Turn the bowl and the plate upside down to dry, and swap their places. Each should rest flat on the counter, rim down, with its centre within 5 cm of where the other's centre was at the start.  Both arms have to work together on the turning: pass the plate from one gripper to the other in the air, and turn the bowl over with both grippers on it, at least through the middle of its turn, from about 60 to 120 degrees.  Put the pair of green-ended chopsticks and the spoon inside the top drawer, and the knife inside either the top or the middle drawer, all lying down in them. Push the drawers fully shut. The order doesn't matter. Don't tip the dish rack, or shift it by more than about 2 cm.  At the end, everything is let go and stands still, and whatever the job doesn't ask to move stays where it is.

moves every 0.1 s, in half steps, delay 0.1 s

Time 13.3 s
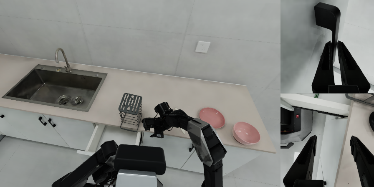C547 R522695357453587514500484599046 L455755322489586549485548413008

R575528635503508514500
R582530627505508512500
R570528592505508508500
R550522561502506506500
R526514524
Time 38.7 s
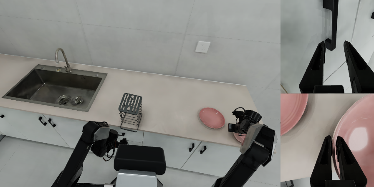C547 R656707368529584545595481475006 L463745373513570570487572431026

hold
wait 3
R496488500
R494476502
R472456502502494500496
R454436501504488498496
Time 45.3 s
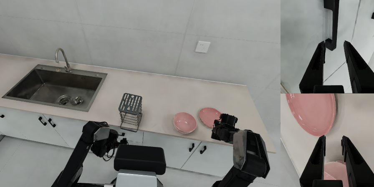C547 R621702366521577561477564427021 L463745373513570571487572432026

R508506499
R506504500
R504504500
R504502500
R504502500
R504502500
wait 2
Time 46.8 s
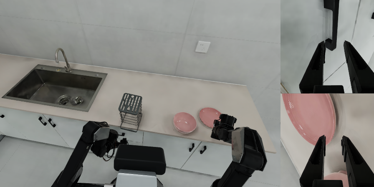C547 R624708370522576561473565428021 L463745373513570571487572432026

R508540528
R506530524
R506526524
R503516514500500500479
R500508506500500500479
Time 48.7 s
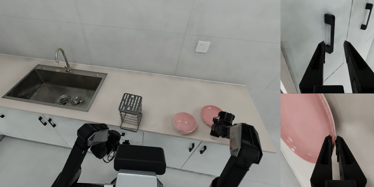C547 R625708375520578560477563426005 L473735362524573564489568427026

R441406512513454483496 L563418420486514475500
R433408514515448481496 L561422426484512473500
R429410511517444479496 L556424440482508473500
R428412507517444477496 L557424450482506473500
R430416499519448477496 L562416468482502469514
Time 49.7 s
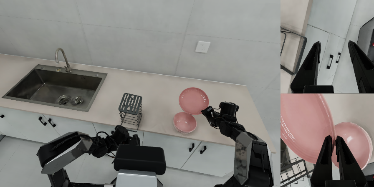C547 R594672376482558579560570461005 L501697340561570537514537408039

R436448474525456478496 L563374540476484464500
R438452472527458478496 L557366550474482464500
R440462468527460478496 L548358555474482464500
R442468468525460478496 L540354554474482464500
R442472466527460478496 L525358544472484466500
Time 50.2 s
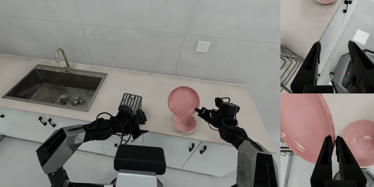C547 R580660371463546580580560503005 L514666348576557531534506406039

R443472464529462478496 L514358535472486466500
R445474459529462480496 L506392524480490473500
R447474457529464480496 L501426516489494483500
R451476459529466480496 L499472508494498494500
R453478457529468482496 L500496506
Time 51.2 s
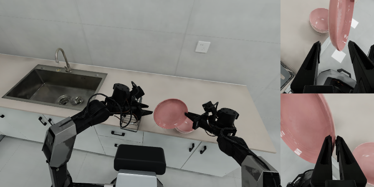C547 R561650357437530572578524558005 L517640354585545529541480411039

R498502496
R498502496
R498502496
R498502496
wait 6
L510500503498496500500
L520500507496494500500
L537508512496492502500
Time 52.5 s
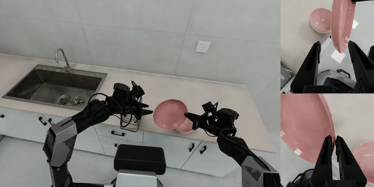C547 R561650357437530571577524559005 L518639355584545530543478412039

L549514513494494504500
L551520513
L547524513
L537522512
L533518510
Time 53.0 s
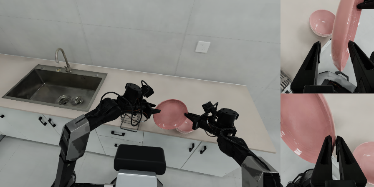C547 R561650357437530571577524559005 L527644359582548531546476414039

L520508507502498500461
L510502501502500500461
L502498498502500498474
L500496498500500498488
L500494498500500498488
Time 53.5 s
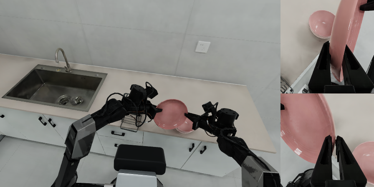C547 R561651357437531571578524558005 L531646360582548532547477414013

L500496498500500498488
L500496498
L502496498
hold
hold
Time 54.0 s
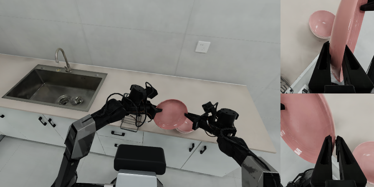C547 R561651357437531571577524559005 L531646360582548532547477415013

hold
R500500500500500500536
R500500500500500500536
R502504502500502500527
R502504502500502500508
R502506502
R502504500
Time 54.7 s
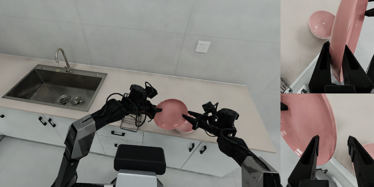C547 R560650357436529571577523560039 L531646360582547532547476415013

hold
R509498491
R519492481
R532482468506498498500
R541474459514494493500
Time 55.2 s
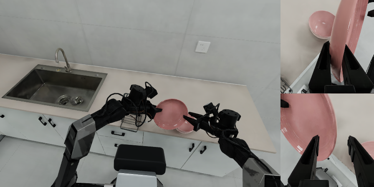C547 R562650354435530570576523561039 L531646360582547532547476415013

R532474468529486488500 L500500500506502500490
R521474481541482483500 L500498500510504499490
R511482487549478479500 L500496500522506499490
R507490489551476477500 L502496500532510498490
R505494490551478479500 L502496496538512498490
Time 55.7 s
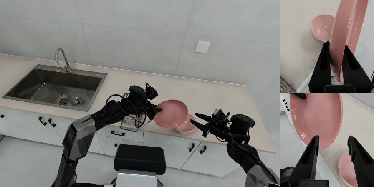C547 R566644347427517566565490575039 L531645360584543534543487411013

R505496490549480479500 L502498496540512497490
R505500492535486486500 L502500496540512497490
R506502496521492491500 L500500498540512495490
R506504498510496495500 L502498498540512495490
R504502500 L502498498540512497490
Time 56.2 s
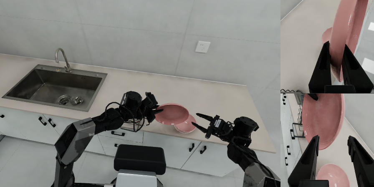C547 R566643345420508559551457575039 L532644360589528537533519407013

L502500498538512498490
L500498498536512496490
L498498500526508496490
L496500502516504499490
L498498502508502499490
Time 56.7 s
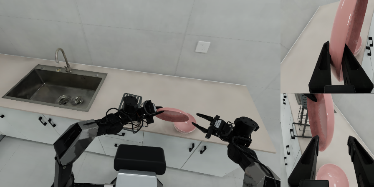C547 R567643345419508559550456575039 L533644358593516534524545414013

hold
hold
hold
hold
hold
hold
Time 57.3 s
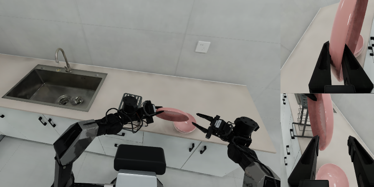C547 R567643345419507559550456575039 L533644359593514534524547415013

hold
R490508507498502502500
R483514513496504502500
R465524522494504502500
R454526529494504504500
R448520531
R448516531
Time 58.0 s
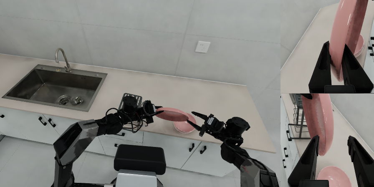C547 R562646350423507563555459573039 L533644359593514534524547415013

R456508529
R460506525
R475500516500498500461
R488498505500498500461
R496496500500500500474
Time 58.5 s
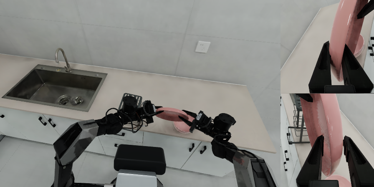C547 R554648356422508562555460574020 L533644359593514534524547415013

R498494500500500500487
R498494500502498500487
R498494500502498500487
R498496500
hold
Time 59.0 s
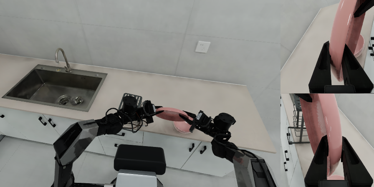C547 R554648356422508562555461574014 L533644359593514534524547415013

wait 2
L500502500500500500529
L500502500500500500529
L500502500500500500523
L500500500500500500505
hold
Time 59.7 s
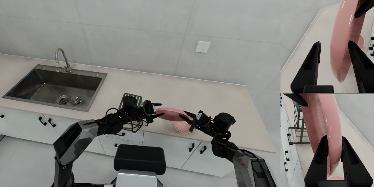C547 R553648356422508561554461574014 L533644359593514534524547415039

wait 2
L488500495
L475496492
L447490481
L426486475502500502500
R517504509504506496490 L424492477505508510500
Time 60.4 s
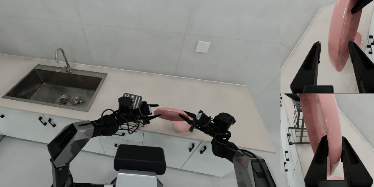C547 R553648356422508562554461574014 L527643356593514534523547415039

R533510520507510491490 L435500480509516517500
R575522537515520483490 L449512489512526525500
R608532553523528476490 L459516493512536529500
R632540553522534472490 L462502495510538523500
R639546547520536471490 L461496493507536518500
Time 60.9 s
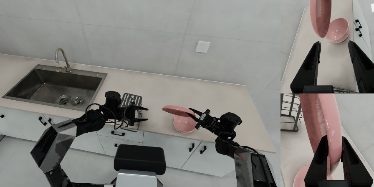C547 R568651363432508573556442559014 L514644350595529513494558419039

R643548537516534469490 L470494494505526508500
R644548531514534469490 L478492497500516504500
R648548524512534469490 L488498501500508502500
R650544520512532469490 L496500504
R651546514510532467490
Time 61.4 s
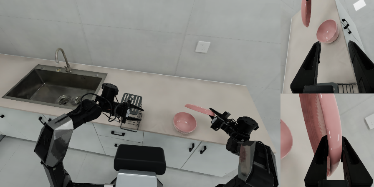C547 R601661371457510590548419533014 L508643348594535498476559423039

R653548508508532467490
R652552500506530468490
R652554496504530468490
R652556488502530470490
R647558482500528470490
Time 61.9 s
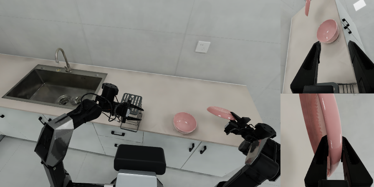C547 R636671372483512598526405516014 L508643349594535497476559423039

R644560470498528470490
R642562463496528470490
R614568464497522478490
R586572468497516484490
R545574481497508492490
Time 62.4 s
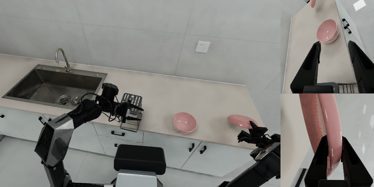C547 R667684366507513599504401513014 L508643349594535497476559423039

R518572493
R504560498
R498548498
R497530492494500502514
R497522488490500503509
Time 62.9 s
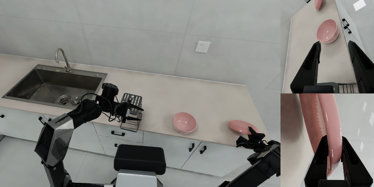C547 R671697365510514599501401514014 L508643349594535497476559423039

R497520486484502505521
R499522486482502503514
R499522486476502504523
R501524488472502504515
R501520490472500504521
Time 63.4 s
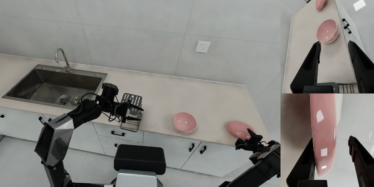C547 R670704362509530595503405530045 L508643349594535497476559423039

R500518494472500504514
R499516492470500504518
R497514492470500504511
R497504488476500504514
R495500484480500503509
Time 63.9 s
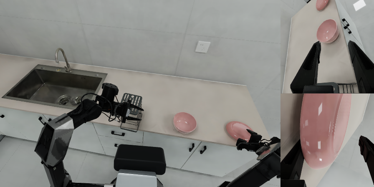C547 R671709359509553584506415553073 L508643349594535497476559423039

R496498476484500501505
R496498472488500501500
R496498464494500502500
R497496458
R497498458
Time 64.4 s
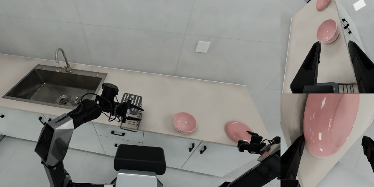C547 R670709354508561579506421561079 L508643349594535497476559423039

R493502460
R492504474
R493504486
R494502494
R494504494
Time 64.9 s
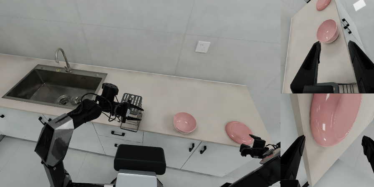C547 R670709349509561579506421561079 L508643349594535497476559423039

R494504494
R496504496
R498502496
hold
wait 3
R500488496500500500461
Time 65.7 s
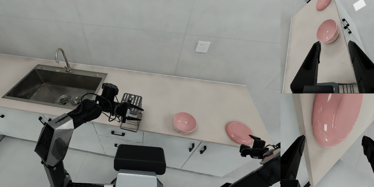C547 R670709348508561578507421561079 L508643349594535497476559423039

R499476492500500500461
R495448490500500500473
R493424490500502500492
R474416504500502506500
R455422517499504510500
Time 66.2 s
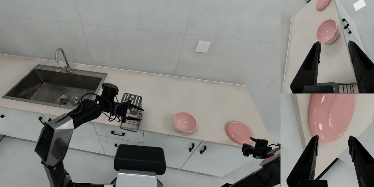C547 R667701345506563577510423562041 L508643349594535497476559423039

R424442537493504518500
R401452551491504523500
R377464556490506527500
R363472555486508529500
R349480548484508529500
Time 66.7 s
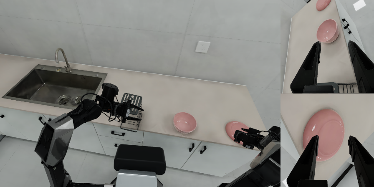C547 R646690354498569572532432566041 L508643349594535497476559423039

R345484544484510527500
R344490534484512527500
R346496528484512525500
R347502518483514523500
R347504514483516521500
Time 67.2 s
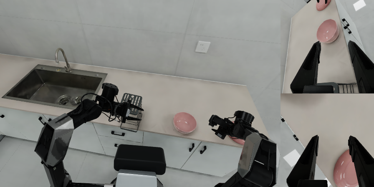C547 R611688362490578562559455567041 L508643349594535497476559423039

R346508508485516519500
R346512506485516519500
R350516498487516517500
R353516492491518515500
R389512489493512511500
